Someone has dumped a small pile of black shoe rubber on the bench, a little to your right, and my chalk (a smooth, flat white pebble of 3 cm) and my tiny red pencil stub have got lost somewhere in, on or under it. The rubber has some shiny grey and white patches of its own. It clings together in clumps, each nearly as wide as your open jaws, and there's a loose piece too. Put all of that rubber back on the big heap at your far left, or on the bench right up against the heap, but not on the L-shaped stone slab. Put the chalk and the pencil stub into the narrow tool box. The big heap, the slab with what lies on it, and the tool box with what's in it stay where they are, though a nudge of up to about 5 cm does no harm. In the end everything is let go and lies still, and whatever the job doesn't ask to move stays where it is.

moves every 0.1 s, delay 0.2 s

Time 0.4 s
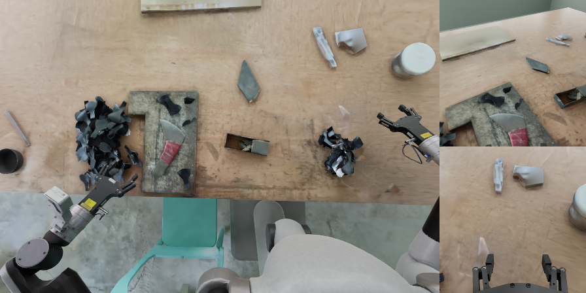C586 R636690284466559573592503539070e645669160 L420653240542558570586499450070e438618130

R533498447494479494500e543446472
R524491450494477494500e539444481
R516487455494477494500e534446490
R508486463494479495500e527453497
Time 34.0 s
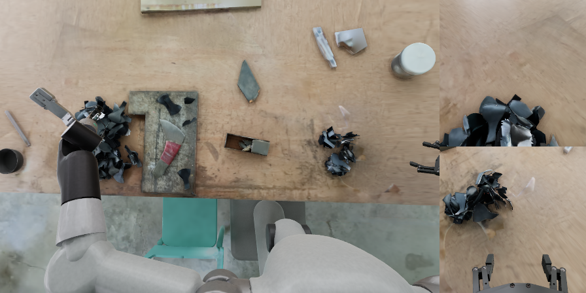C586 R649683252441571538556503583070e671635149 L363689287451578539568505574069e424609194

L501489500
L499494501
L500496501
L499497501
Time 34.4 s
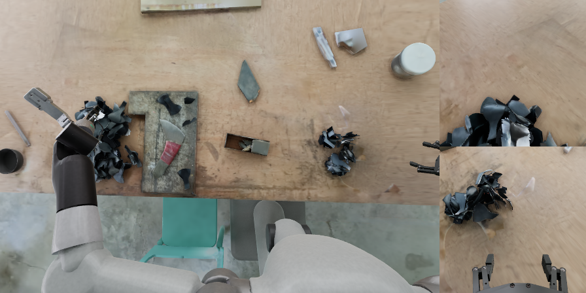C586 R649683252441571538556503583070e671635149 L364686287452578540569505573069e423608191

L499497501
L498497501
hold
hold
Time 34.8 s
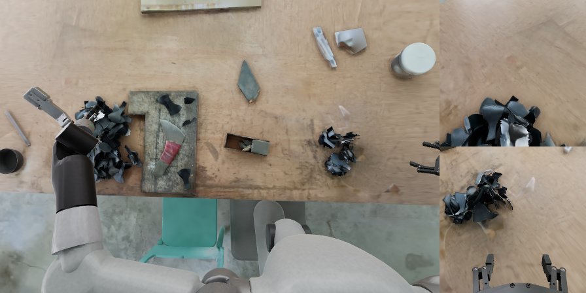C586 R649683252441571538556503583070e671635149 L364685287452577541569505572069e423608191

hold
hold
L511500507499502500500e501500504
L543501527497508497500e503499513
L590501554496517494500e507498527
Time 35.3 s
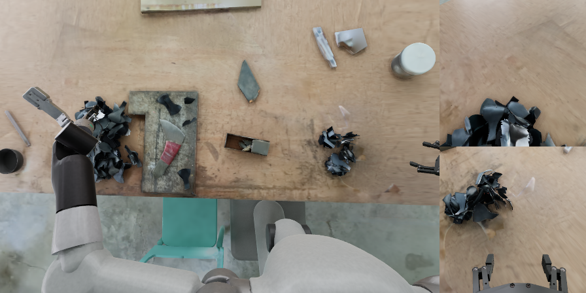C586 R649683252441571538556503583070e671635149 L364685287451578540569506572069e424608193

L635497569494527494500e512497538
L593496544496519496500e509498526
L612493538495523496500e513497530
L660489532491534498500e521495542
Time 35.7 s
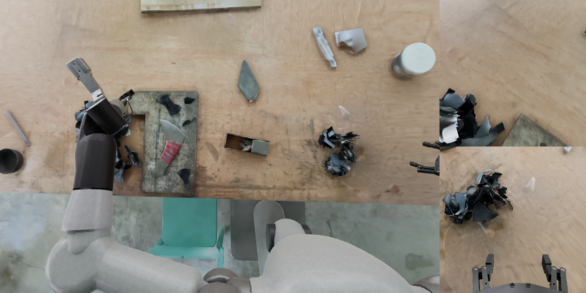C586 R649683252441571538556503583070e671635149 L404685307469584545586504550069e428607203

L629488527495528498500e517496533
L627484507495529501500e521495533
L662479485492541506500e531493542
L629481489496533502500e525494532
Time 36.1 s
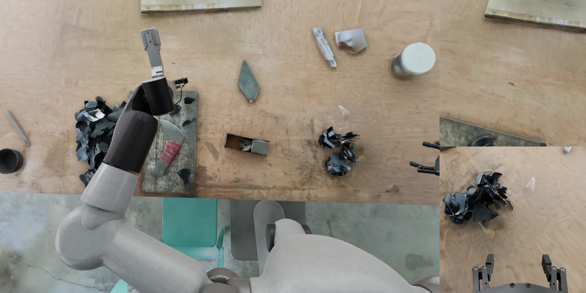C586 R649683252441571538556503583070e671635149 L453682314486589543598509515069e435606216

L611481473498532505500e527494528
L629477449498542510500e537493534
L601481460499532505500e529494526
L576483457502529506500e527494520
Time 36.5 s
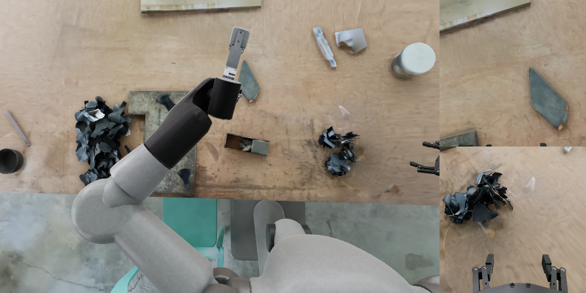C586 R649683252441571538556503583070e671635149 L511674302502592540589517458069e445604228

L581480442503536510500e534493523
L587479432504540509500e540492524
L558485448505529507500e530494516
L532491468503517504500e519496509
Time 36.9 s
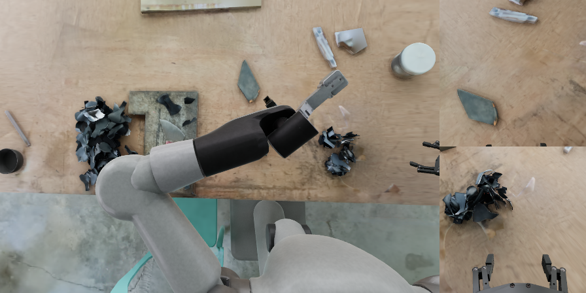C586 R649683252441571538556503583070e671635149 L542667281510591541559528424069e458601238

L514496487501507501500e508498504
L503498497
L501499499
hold
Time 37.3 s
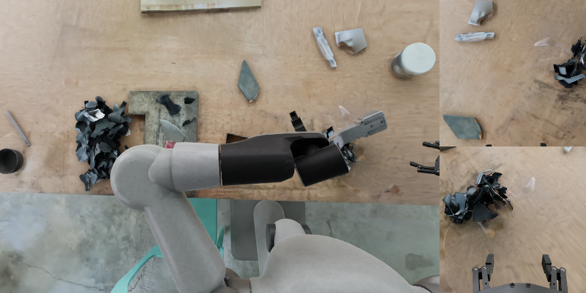C586 R649683252441571538556503583070e671635149 L549665273513590541546531417069e465601241

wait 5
L508504498499499499500e506503503
L527514494495496494500e518514509
L550527488489491489500e533530514
L568537478484487486500e547544515
L578542467480485485500e555553510
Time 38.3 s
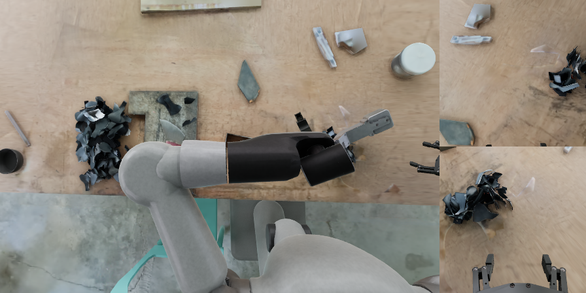C586 R649683252441571538556503583070e671635149 L560669272518591537554522419069e472607243

L579542457478483486500e557555502
L571536454478483489500e554551494
L556527457481486492500e544540490
L534516471487491496500e527525491
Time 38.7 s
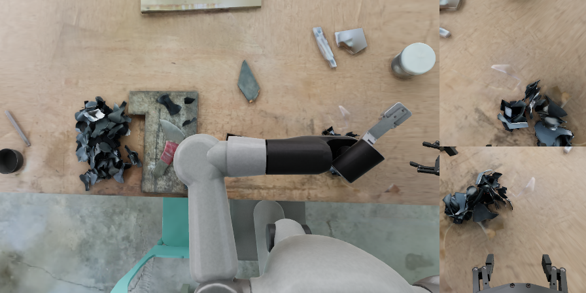C586 R649683252441571538556503583070e671635149 L591684257530594516574487434069e490624246

L513507487494497499500e512511496
L503502497
hold
L500502499
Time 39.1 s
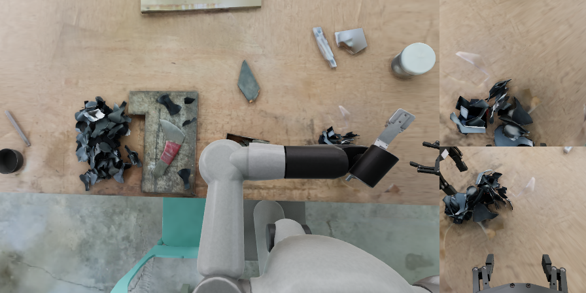C586 R649683252441571538556503583070e671635149 L599688250533594508578478442069e500632244

L500502499
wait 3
L502506500499498500494
L504511501498495499494
L505514502498494499491
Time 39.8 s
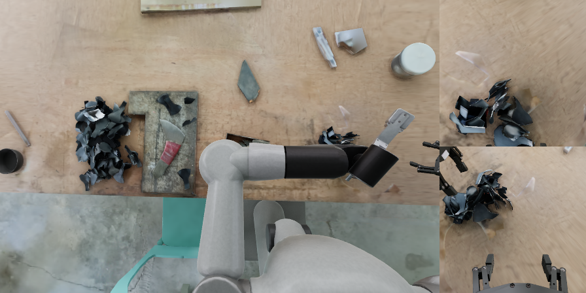C586 R649683252441571538556503583070e671635149 L600689250533594508579477443068e500633243

L505515502498494500494e505502499
L506514502498495500500e506502499
L505513503498495500500
L503510502499496500500
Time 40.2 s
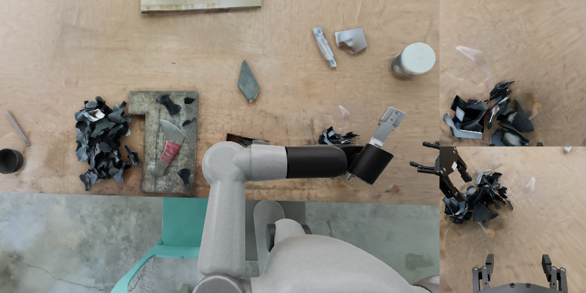C586 R649683252441571538556503583070e671635149 L602694251533594508583475450059e502635242

L503511500
L505512501
L504510500
L503511500
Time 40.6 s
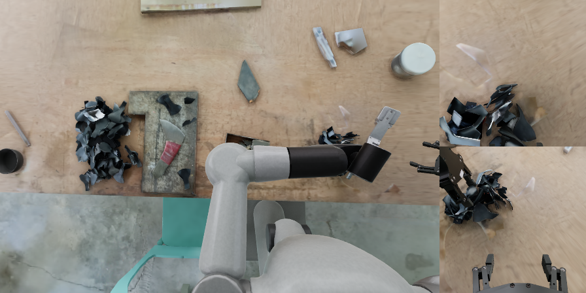C586 R649683252441571538556503583070e671635149 L604699252533594508585474453059e504637241

L504513501
L503511501e503511494
L502505500500500500494e501509496
L501501499499499499494
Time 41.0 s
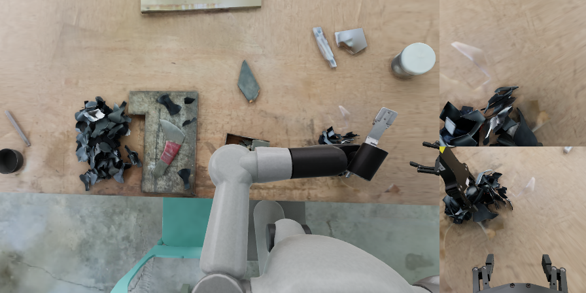C586 R649683252441571538556503583070e671635149 L605703252533594508585475453059e505638240

L500499501500500499489
L500499501500500500489
L500500501500500500489
L500500501500500500489
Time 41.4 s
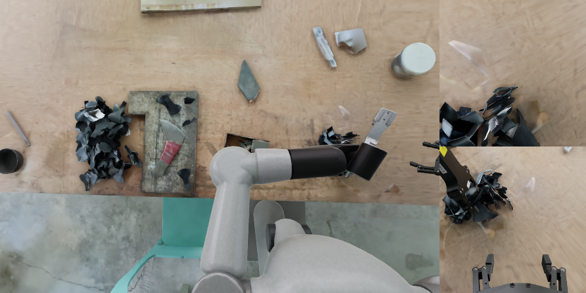C586 R649683252441571538556503583070e671635149 L605703252533594508584474453049e505640239

L500499501500500500489
L500500501500500500489
L499500501500500500489
L499500500500500500489
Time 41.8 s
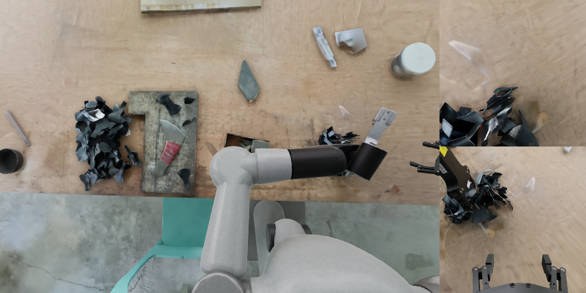C586 R649683252441571538556503583070e671635149 L605703252533594507584474453036e505640239

L500500500500500500494
L500500500500500500494
L500494500500500500494
L500488500500500500504
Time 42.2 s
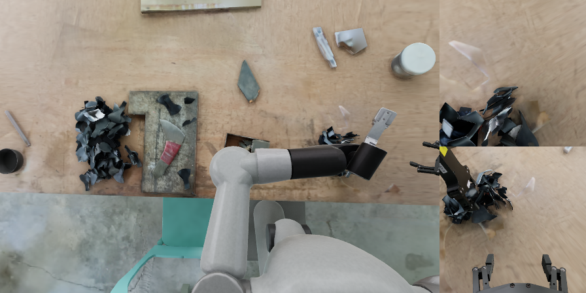C586 R649683252441571538556503583070e671635149 L605703252533594507584474453035e505640240

L500489501
L499489501
L497487500501500499500
L497485500
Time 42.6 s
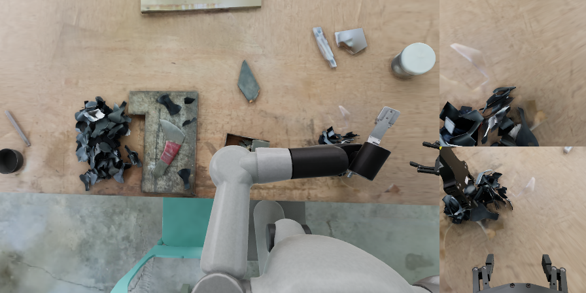C586 R649683252441571538556503583070e671635149 L605700252533594507585474453035e505639240

L496486500500499498500
L497485501
L497485501501500499500
L497484500
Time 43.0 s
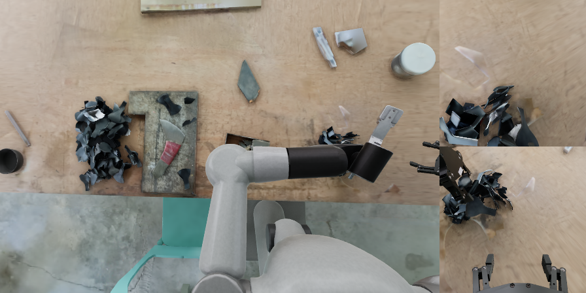C586 R649683252441571538556503583070e671635149 L603694252535593508584472454035e503637241

L498490500500500499500
L498490501
L497488500500500498500e493490505
L497485500e492488505
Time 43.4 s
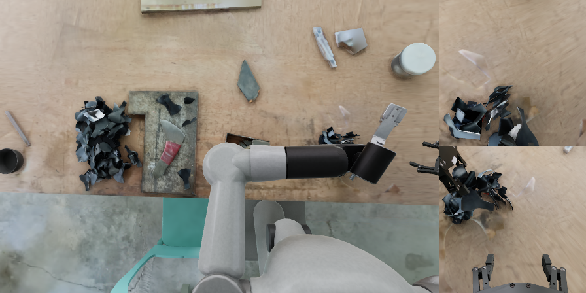C586 R649683252441571538556503583070e671635149 L602689252536593508584472453035e501635242

L496486501501500499500
L497485500
L496485501501500498500
L497486498
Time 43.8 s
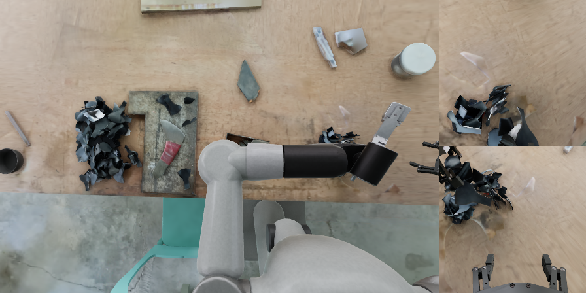C586 R649683252441571538556503583070e671635149 L601683252537592509583471453035e499633243

L497491499
L500497498
L501500498
hold
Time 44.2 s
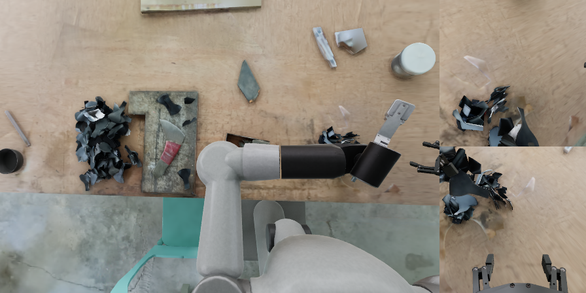C586 R649683252441571538556503583070e671635149 L600679252539592510583470453035e498634243

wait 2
L496501502e496501500
L484503512502499501500e486499501
L466505525504497503500e472496501
L449506536506496505500e460493501
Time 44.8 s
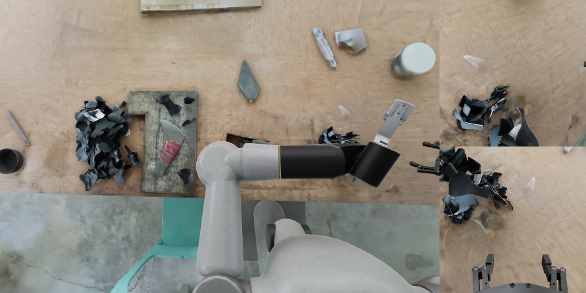C586 R649683252441571538556503583070e671635149 L598680254539592510583470453035e494634243

L434506542508495506500e449490498
L421505544508495507500e441486493
L412502541508494509500e437483487
L405498537509493509500e436481480
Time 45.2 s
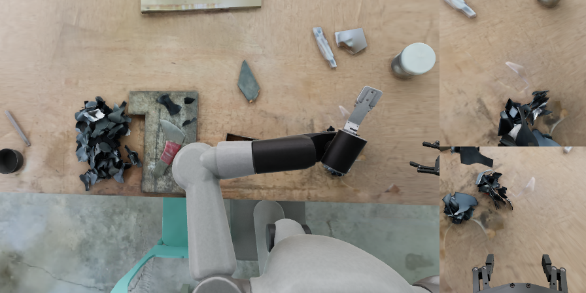C586 R649683252441571538556503583070e671635149 L573682269531593521587481455035e476630241

L403495529509494510500e436480473
L403493521507494510500e440479467
L409491513506494509500e446480463
L416490506505493508500e453482460
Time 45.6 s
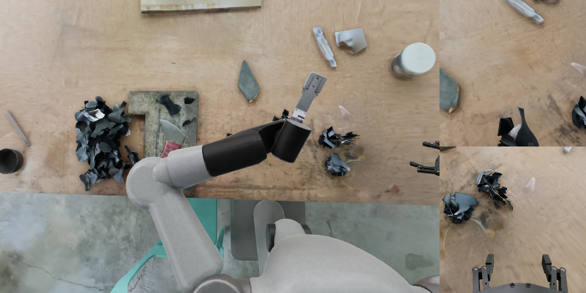C586 R649683252441571538556503583070e671635149 L535681280516593533592499460035e452623232

L427491499504494508500e462484462
L441492496503495507500e471486466
L457493495502496504500e479490473
L475495496502498502500e488494482
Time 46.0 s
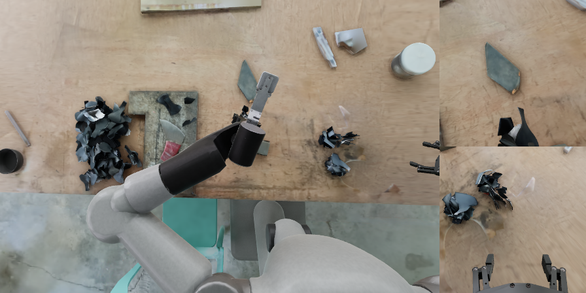C586 R649683252441571538556503583070e671635149 L505677281502592539594511468035e437617218

L490498499e495497493
L498499500
hold
hold
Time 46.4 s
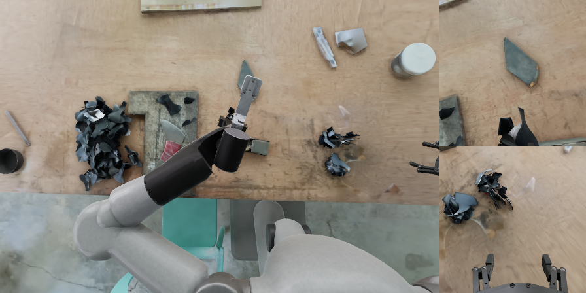C586 R649683252441571538556503583070e671635149 L499676280500592540594513470035e432615212

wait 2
L487501505501496501500e497498496
L451506517503485503500e491493485
L402510528506472506500e483488469
L356510525510462509500e479486454
L324507508513457511500e479487443
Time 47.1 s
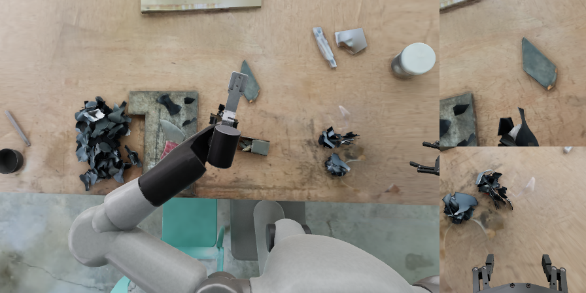C586 R649683252441571538556503583070e671635149 L480678286488589544598518490035e429613206

L388504496507473507500e488493464
L385502479507474508500e492495462
L353500460511468511500e492496450
L391501461506476508500e495498462
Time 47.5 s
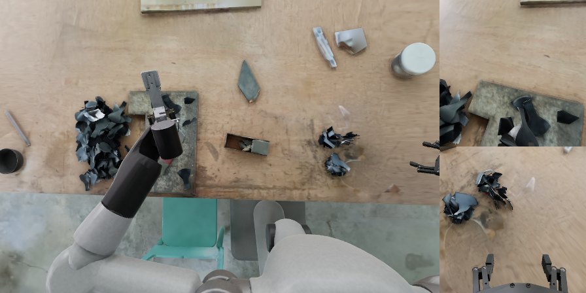C586 R649683252441571538556503583070e671635149 L426680288457579544589528536035e423609188

L414503454504482507500e499500468
L413501450506482509500e500501466
L425502449503483508500e501503471
L473501480502494502500e501503488
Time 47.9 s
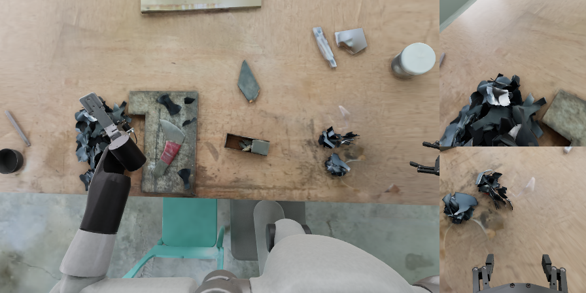C586 R649683252441571538556503583070e671635149 L380681268434567533567534566035e422608175

L495498498
L499498501
hold
hold
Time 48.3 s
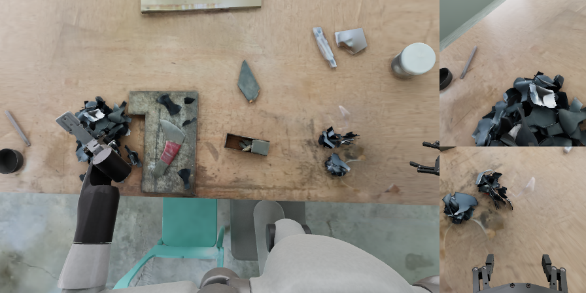C586 R649683252441571538556503583070e671635149 L373681263431566530563534570035e422609170

L499505500
L499511500
L500517499
L501517500
L501516500499500501500
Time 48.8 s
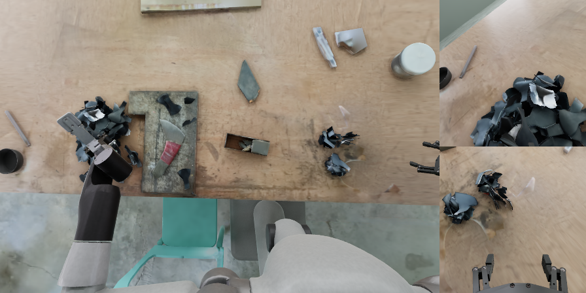C586 R649683252441571538556503583070e671635149 L373684263431565531563533571035e422609171

L501513500
L501514499
L501517498
L502519498499499499500
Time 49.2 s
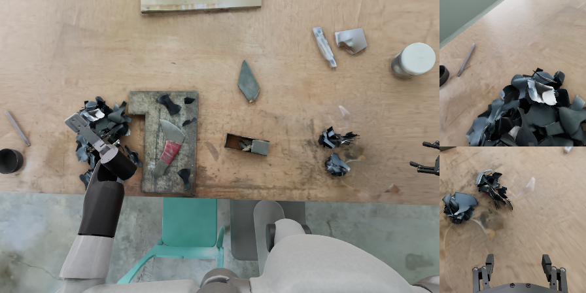C586 R649683252441571538556503583070e671635149 L373689263430564531562534571035e422609174

L502519498
L502519499
L502517497
L502512496498500500530
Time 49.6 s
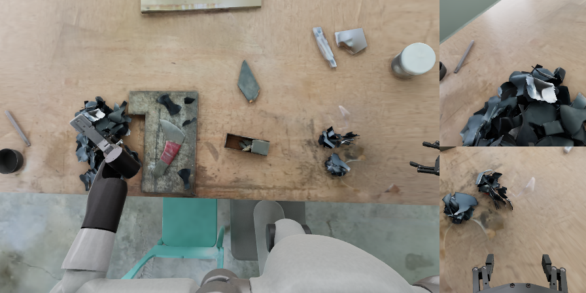C586 R649683252441571538556503583070e671635149 L372694264429564530561533572035e422609177

L502509495498500499530
L501506495498500499522
L500502498499500500505
L500502498
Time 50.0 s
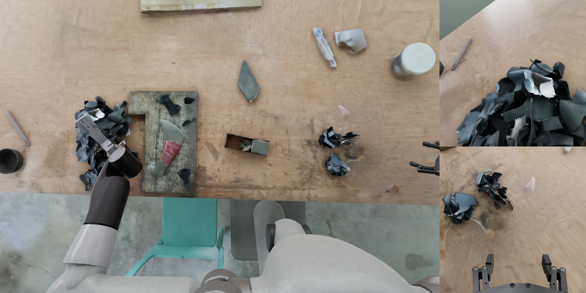C586 R649683252441571538556503583070e671635149 L373697263430565530562534571064e422609179

L500501498
hold
L502496498
L505490497
L505485499501501500500
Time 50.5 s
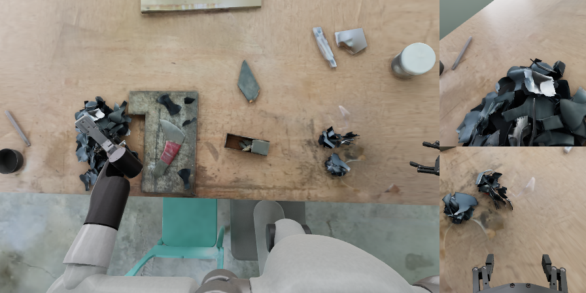C586 R649683252441571538556503583070e671635149 L373697262430565529561535571064e422609178

L506484500
L505484499501501500500
L505486500
L505486500500501500505
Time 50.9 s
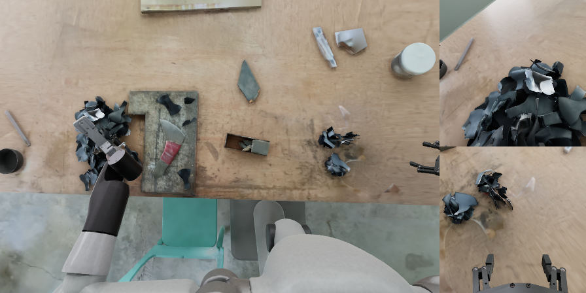C586 R649683252441571538556503583070e671635149 L376691261430565530562535570064e422609174

L506486500500501500505
L505484500
L505484499501501500500
L505484500
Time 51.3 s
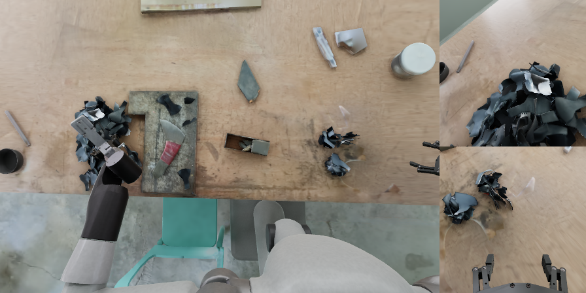C586 R649683252441571538556503583070e671635149 L378686260431566530563535569069e422609170

L505486500501501500500
L503492501
L500496501
L500498501
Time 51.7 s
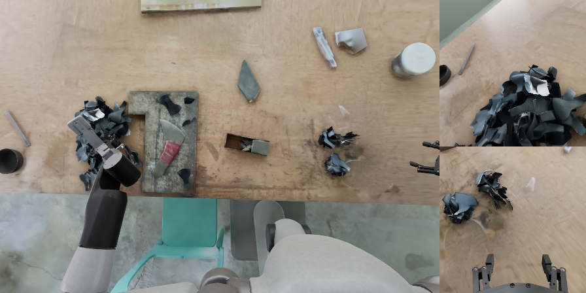C586 R649683252441571538556503583070e671635149 L380682260431566531564535569069e422609167

L500498501
L500498501
L500498501
hold
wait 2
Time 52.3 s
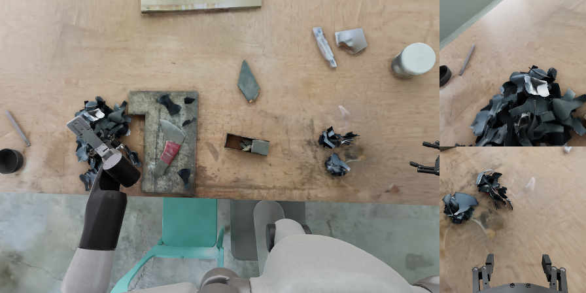C586 R649683252441571538556503583070e671635149 L380682260431565531564534569069e422609167

hold
L503500504500502500500e500500501
L512499515500505500500e499500507
L525499530499510499500e498499516
L541499546498516500500e498498526
L555498556498521500500e499498534
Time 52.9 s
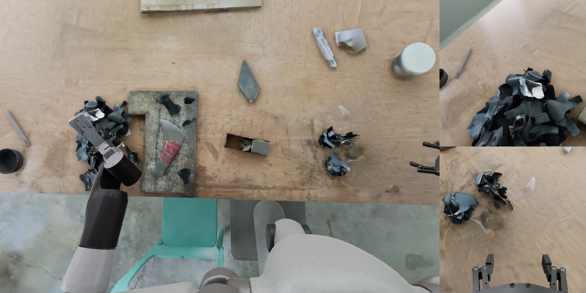C586 R649683252441571538556503583070e671635149 L383681264433565535567534566069e422609169

L571499562497526500500e501498540
L585499564497529501500e504497546
L601498564497532501500e508495552
L615497559496534502500e513495557
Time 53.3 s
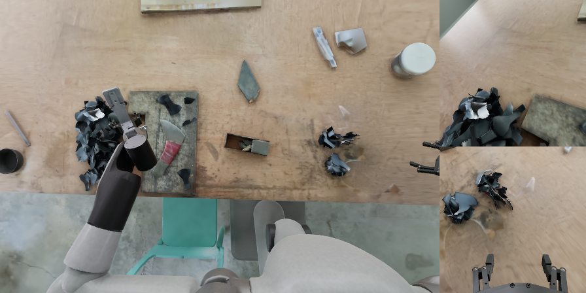C586 R649683252441571538556503583070e671635149 L411680290449567554586537536069e423608185

L627498549495536503500e519495559
L637500536495539504500e525494560
L642502520494540505500e532493559
L644504503494540506500e539493558
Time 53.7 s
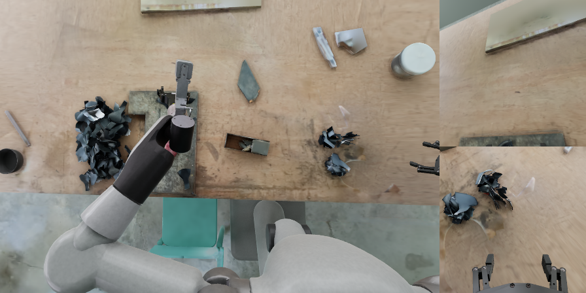C586 R649683252441571538556503583070e671635149 L461679311479569569590541487069e430606208

L643504487494540507500e545493555
L637506470494539508500e550493550
L628507456495539509500e555493545
L617510444495538510500e559493539
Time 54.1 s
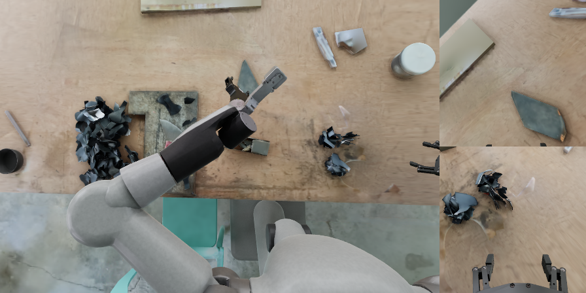C586 R649683252441571538556503583070e671635149 L518681307510575565564546438069e447603229

L603511435496536511500e561494533
L590511429497534512500e562494526
L576512426497532512500e561495520
L563512426498530511500e558496513
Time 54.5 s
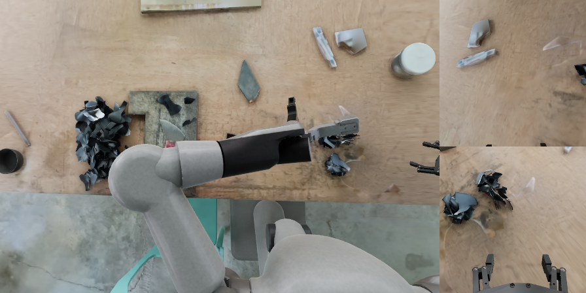C586 R649683252441571538556503583070e671635149 L560685282528582550516547413069e470600243

L549512429499527511500e554496508
L538511435500524510500e550497504
L529509442500521509500e544498500
L521508450500518508500e537498498
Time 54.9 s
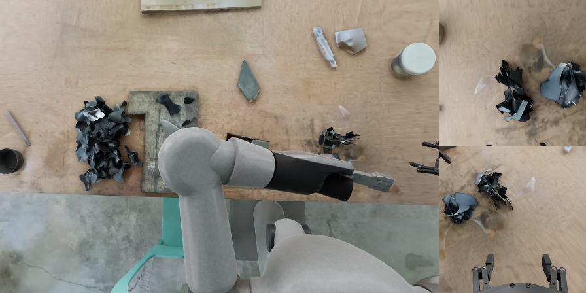C586 R649683252441571538556503583070e671635149 L581690254531588537475545414069e491599247

L515506460501514506500e530499497
L509505471501510504500e521499497
L505503482500506502500e512500498
L501502493e505500499
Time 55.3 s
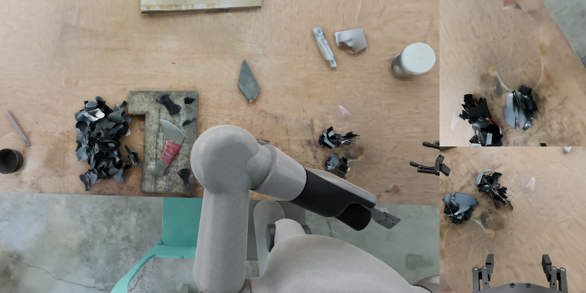C586 R649683252441571538556503583070e671635149 L588692238531590531454542422069e504598247

L500501498
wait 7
L501506502500499500494
L503511504500498500494
L505514504499497499493
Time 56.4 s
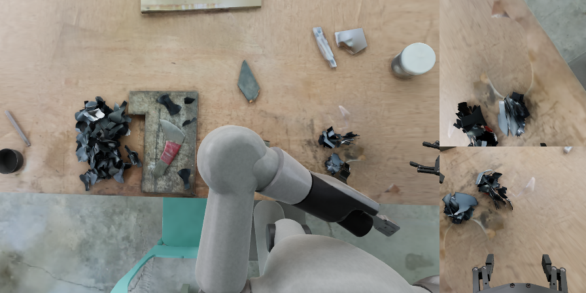C586 R649683252441571538556503583070e671635149 L588693236530590531453542423067e506599246

L506514503499497499500e508504499
L505514504499497499500e508503499
L504513505
L504512504499498499500
